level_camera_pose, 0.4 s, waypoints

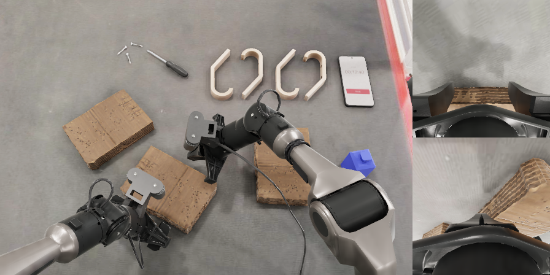R -26 815 382, -58 81 3, -6 -1 -100, 0. L -131 826 228, 14 96 24, -86 0 51, 86. Camera 868, 0 88 47, 100 0 0
R493704346442581503494499400000 L467706307514596524414500551086

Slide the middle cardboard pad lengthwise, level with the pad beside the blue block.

R491711340443582502494499400000 L471712314512596525416497554086
